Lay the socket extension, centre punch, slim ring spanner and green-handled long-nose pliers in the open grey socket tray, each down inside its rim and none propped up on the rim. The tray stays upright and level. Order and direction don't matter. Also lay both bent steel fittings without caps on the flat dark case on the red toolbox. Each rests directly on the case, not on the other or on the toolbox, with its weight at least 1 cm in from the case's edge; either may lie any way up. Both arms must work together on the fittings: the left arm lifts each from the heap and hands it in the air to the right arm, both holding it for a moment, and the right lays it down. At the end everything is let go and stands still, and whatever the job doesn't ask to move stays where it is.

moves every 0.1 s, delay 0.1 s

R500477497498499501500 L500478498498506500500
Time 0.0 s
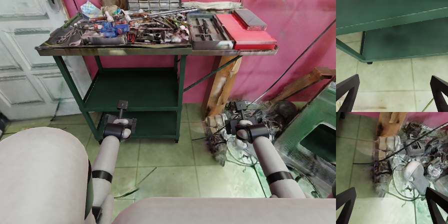C545 R585654385513565575597478502089e576602267 L444653386485563576597523500090e453602268

R501452496497498502500 L498457494497511500500
R501436499498497503500 L497442495497514500500
R503437498497498502500 L495444494496514500500
R501442495496497503500 L494444494496513501500
R499441495497497503500 L495442495497513501500
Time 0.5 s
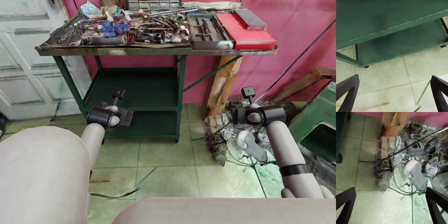C545 R585630381507572569598483507089e582599268 L446630383504569572595520475090e439596266

R502439495497497502500 L497442494497514500500
R500439495497497503500 L496443493497514501500
R502439494497497503500 L498443492497514501500
R502439494497497502500 L499443491497515501500
R503439492497497502500 L499442490497515501500
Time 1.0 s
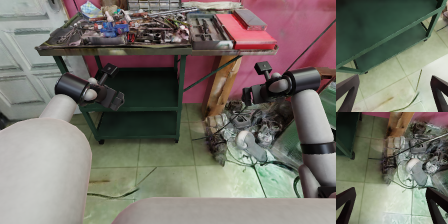C545 R585602378498577564599491514089e590589275 L446604379523574563585516450090e424579268

R509438491497498500500 L499443489496514501500
R514439488497496502500e535441502 L501443488496515501500
R512457492497500500500 L501463492498509501500
R511456493499498499500 L500458493499509501500
R501475493496500500500 L502471494499507500500
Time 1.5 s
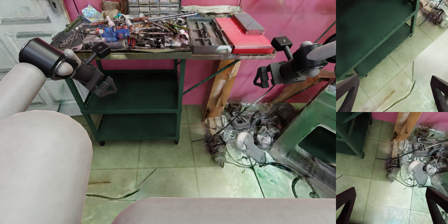C545 R590584374491579561598495520089e606574278 L449587373534577553574513434090e418563266

R507463491497498501500 L502463490498509500500
R504471493497501500500 L501474493498506500500
R509460491498498500500 L500463490498509500500
R504470493497501500500 L501472493499507500500
R508461491498499501500 L500464489497509500500e492452495
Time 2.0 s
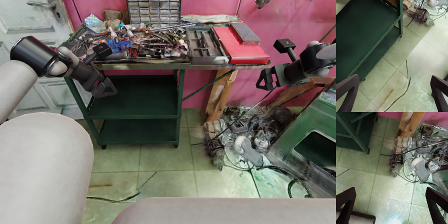C545 R591583369489581558598498522089e607571274 L449585370543579544562510422090e412559266

R504471493497502500500 L501475492498506500500
R508461490497499501500 L501465489497509501500
R504472492496502500500 L501475493498507500500
R509462490497499500500 L500464490497509500500
R504471493497502500500 L499473494498506500500
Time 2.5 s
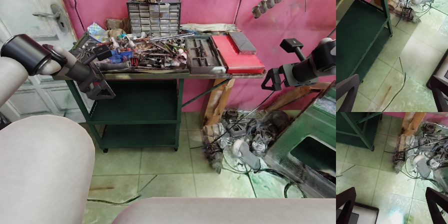C545 R596580366484583554597502525089e615564273 L455583364548580535553506415090e415551262

R508461490497499501500 L501463490498509500500
R504471493497501500500 L500472494499506500500
R507461490496501500500 L501464489497510500500
R508450487495500501500 L502453486496513500500
R508461490497500500500e531408479 L501465490497509501500
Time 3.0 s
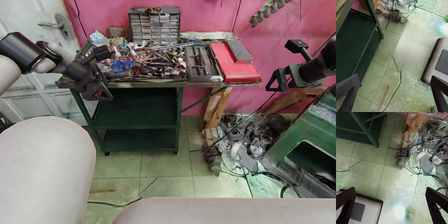C545 R591585366480585548596507528089e613567275 L450589363554581523539500408090e408556266

R511475495499502497500e517442486 L499481500502503501500
R508490498500502497500 L499496501
R499504498 L500503498
R499502498
hold
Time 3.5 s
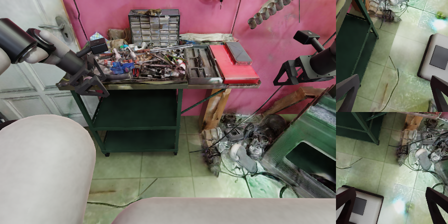C546 R597577359482586547597506525089e623546264 L453582358554582519533500406090e410549262

hold
R500498501
R500498501
R500498501
hold
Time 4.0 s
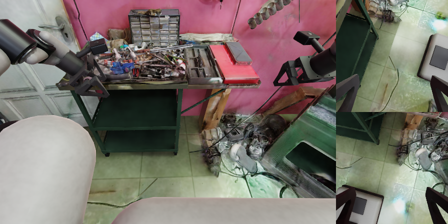C546 R597578359482586547597506525089e623546265 L453582358554582519533500406090e410549263

R500498501
hold
B505501500
B510502501
B514503501
B517504501
B518505501
B519506501
B519506501
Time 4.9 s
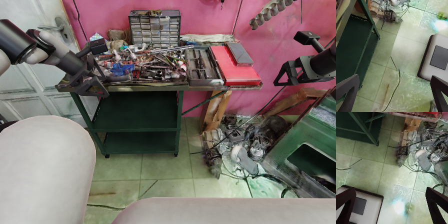C545 R598580364482586547596506526089e625548270 L454584361554582520535500406090e412551265

B519506501
B519505501
B519505501
B519505501
B519506501
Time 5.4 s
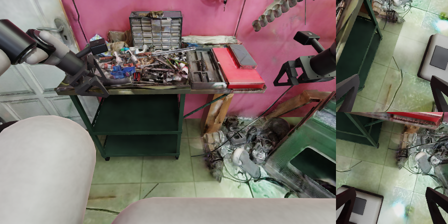C545 R597580361482586547596506526089e624548267 L453584358554582520535500406090e411552262

B519506500
B519506500
B519505501
B518505501
B518505501
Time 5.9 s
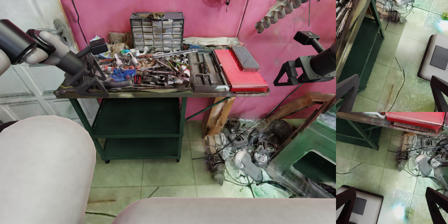C545 R593578362481586547596506527089e621546268 L449582358554582521536500407090e408550261

B518506501
B519506501
B519506501
B519505501
B519505501
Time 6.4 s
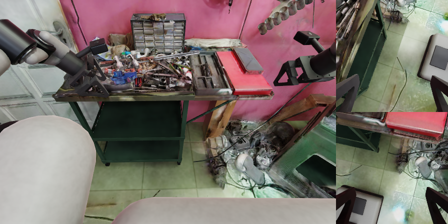C545 R596575360481586547596506527089e623543266 L451579357554582520535500406090e410546260

B519505501
B519505501
B519506501
B519506501
B519506501
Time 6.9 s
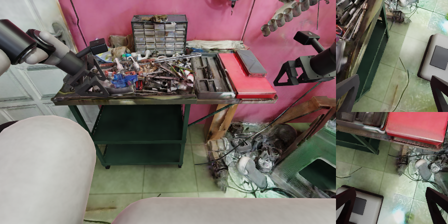C545 R594577361482586547597506525089e620545266 L450582359554582519534500406090e407549263

B519506501
B518505501
B518505501
B518505501
B519505501
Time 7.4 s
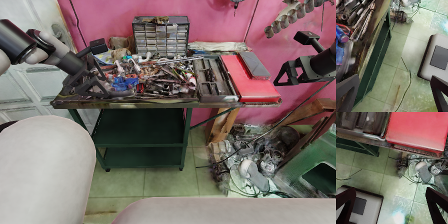C546 R595577360481586547596506526089e622545265 L451581357554582520535500406090e409549260

B519506501
B519506501
B519506501
B519505501
B519505501
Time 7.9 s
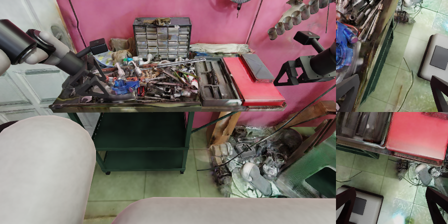C545 R596576360482586547597506525089e622544265 L452580359554582519534500406090e409548263

B519505501
B519506501
B519506501
B519506501
B519505501
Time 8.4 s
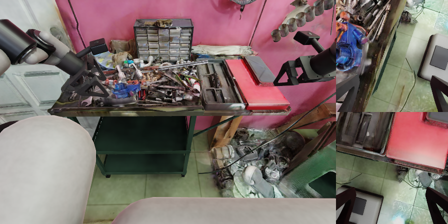C545 R595576357482586547597506525089e621544262 L451580356554582519533500406090e408547260

B519505501
B518505501
B518505500
B518506501
B519506501
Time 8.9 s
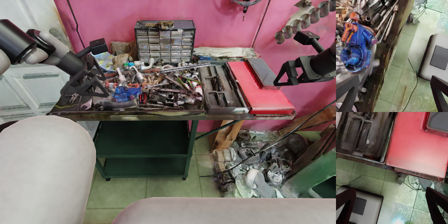C545 R593581361482586547597506524089e618549267 L449585362554582519533500406090e405553266

B519506501
B519505501
B519505501
B519505501
B519506501
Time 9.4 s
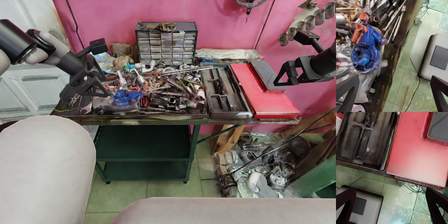C545 R593582358482586547597506525089e618550264 L449586358554582519533500406090e405554262

B519506501
B519506500
B519505501
B519505501
B519505501
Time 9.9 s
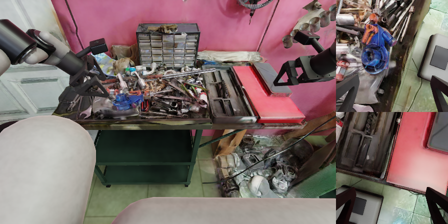C545 R595578361482586547596506526089e621546266 L451582359554582520534500406090e408550262

B519505501
B518506501
B518506501
B518506501
B519505501
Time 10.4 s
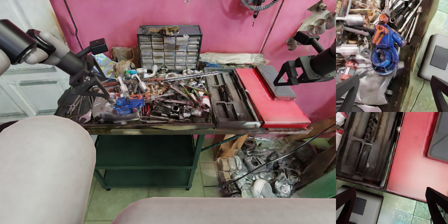C545 R596576357482586547596506526089e623544263 L452580355554582520534500406090e410548258

B519505501
B519505501
B519506501
B519506501
B519506501
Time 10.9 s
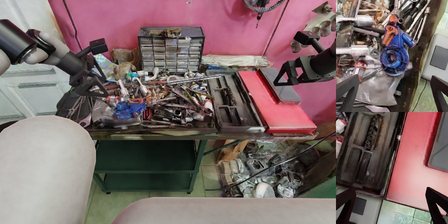C546 R594577361482586547597506525089e620545267 L450581360554582520534500406090e407549264

B519505500
B519505501
B519505501
B519505501
B519506501
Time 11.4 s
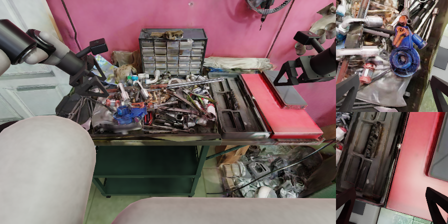C545 R600578360482586547597506525089e626546265 L456582358554582520534500406090e413549262

B519506501
B519506501
B519505501
B518505501
B518505501
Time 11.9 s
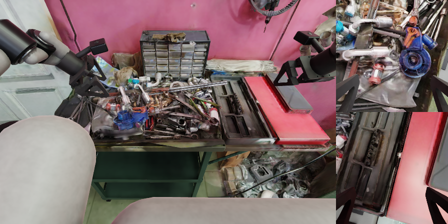C546 R596577360482586547597506525089e622545265 L452581359554582519534500406090e409549263

B518505501
B519506501
B519506501
B519506501
B519505501
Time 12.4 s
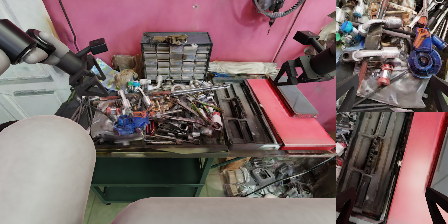C545 R596577361482586547596506526089e623544266 L452581359554582520534500406090e410548262

B519505500
B514504500
B509503500
B505502500
hold
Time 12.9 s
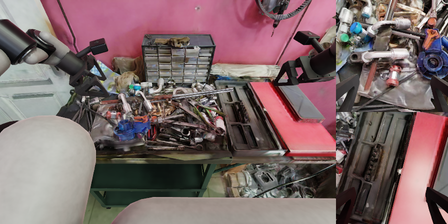C545 R595577358482586547597506525089e620545263 L451581357554582519533500406090e407549261

hold
hold
hold
R488504493498497500460
R475510486497495499460
R469512482496494498463e503460491
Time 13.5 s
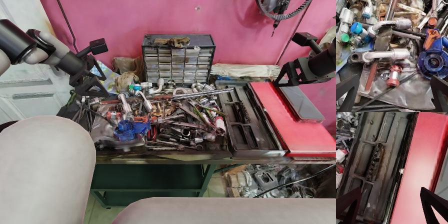C545 R592579356481587546596507527065e620543262 L451581357554582519533500406090e407549261

R473508483497494497484
R473504485498494498500
R471505486498494498500
R472506486498494497500
R472500490500494497500
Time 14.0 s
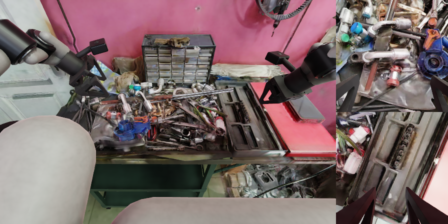C545 R574589344478592533592508537038e619527261 L451581357554582519533500406090e407549261

R471498493501494498500
R472501492500494498500
R471503491500493498500
R471504491499493498500
R470505490499494498500
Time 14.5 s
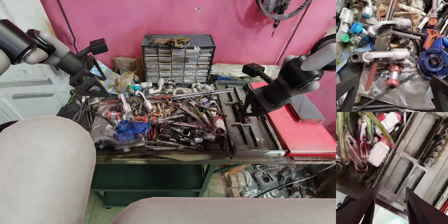C545 R561592338477593528588508546038e614519264 L451581357554582519533500406090e407549261

R469505490499494498500
R468504489499493499500
R468504491499494499500
R468508488497494499500e476482517
R469508488497493498500
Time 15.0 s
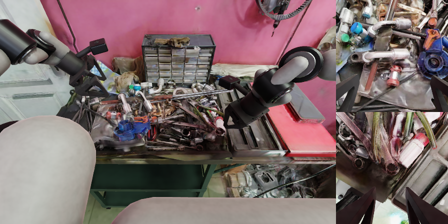C545 R547598330478595521584507554038e605512271 L451581357554582519533500406090e407549261

R468510491498493499500
R471517490498495500500
R478519490497496499500e477495518
R483516494498496499500
R486512500500497500500
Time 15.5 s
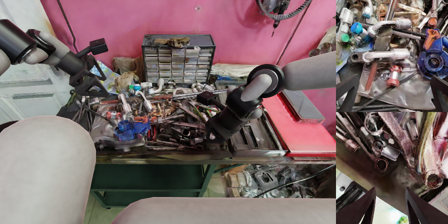C545 R534607325479597514578508562038e594509281 L451581357554582519533500406090e407549261

R490513499499498500500
R493513498e483494509
R495511499e481489507
R493505500500498500500
R490501503
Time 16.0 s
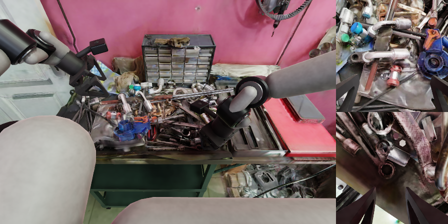C545 R531613324480597513577508564038e588508285 L451581357554582519533500406090e407549261

R494505499
R497504500e484489503
R498505499e481486503
R497503501
R494499504
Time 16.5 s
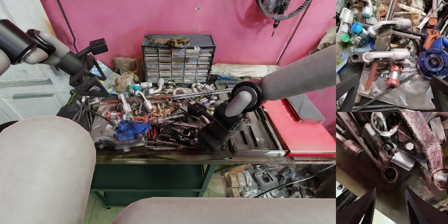C545 R529615324480597513576507565038e583506287 L451581357554582519533500406090e407549261

R497500500
hold
hold
R497506501498499501500
R495513501498498501500
R495513500
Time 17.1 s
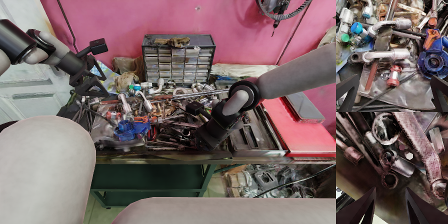C545 R529617325479597512576508565038e581506288 L451581357554582519533500406090e407549261

R496509498e488499505
R498506501e488495503
R499504501
R497503501500499500494
R499504500499500500494
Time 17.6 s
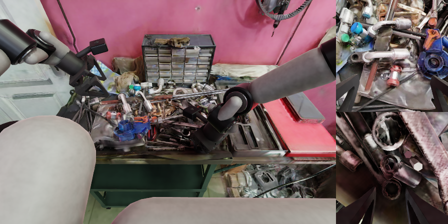C545 R527620325479597512574508566036e578507290 L451581357554582519533500406090e407549261

R500504501500500500493
R500504500
R500504500
R501503500
R501502500499500500472e495497500
